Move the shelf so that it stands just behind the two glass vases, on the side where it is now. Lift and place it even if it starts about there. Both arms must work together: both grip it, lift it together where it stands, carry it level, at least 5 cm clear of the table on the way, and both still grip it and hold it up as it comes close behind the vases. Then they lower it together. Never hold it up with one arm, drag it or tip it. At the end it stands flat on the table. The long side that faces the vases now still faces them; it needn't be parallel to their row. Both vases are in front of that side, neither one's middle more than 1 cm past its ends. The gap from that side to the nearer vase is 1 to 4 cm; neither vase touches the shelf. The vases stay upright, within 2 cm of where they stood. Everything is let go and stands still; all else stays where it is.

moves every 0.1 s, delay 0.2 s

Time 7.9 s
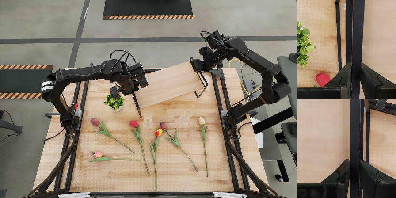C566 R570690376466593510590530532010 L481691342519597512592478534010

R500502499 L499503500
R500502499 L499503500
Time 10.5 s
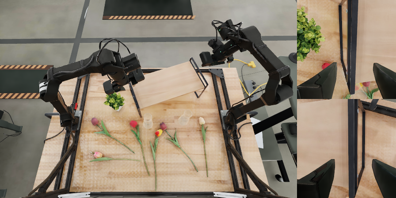C566 R576674374465593509590530531044 L477674340519597511592478534044

hold
hold
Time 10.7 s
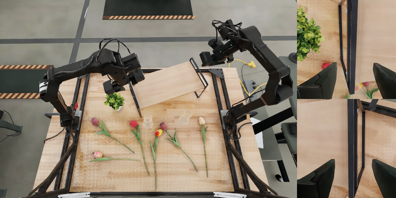C566 R576674374465593509590530531044 L477674340519597511592478534044

hold
hold
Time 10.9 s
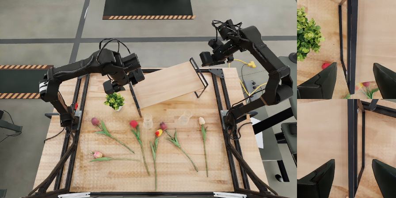C566 R576674374465593509590530531044 L477674340519597511592478534044

hold
hold
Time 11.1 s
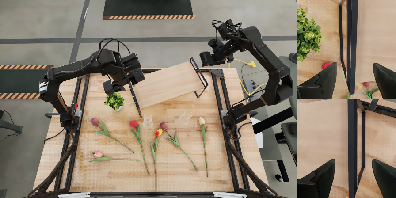C566 R576674374465593509590530532044 L477674340519597511592478534044

hold
hold
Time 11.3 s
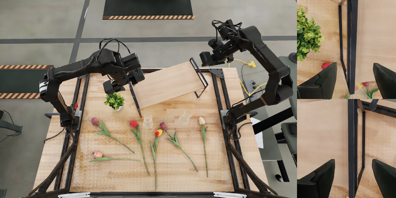C566 R576674374465593509590530532044 L477674340519597511592478534044

hold
hold
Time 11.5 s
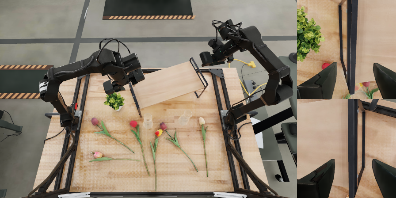C566 R576674374465593509590530532044 L477674340519597511592478534044

hold
hold
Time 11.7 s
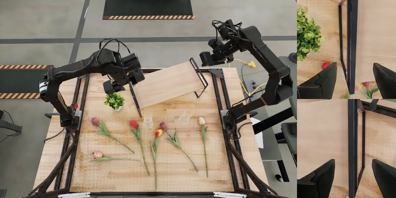C566 R576674374465593509590530532044 L477674340519597511592478534044

done
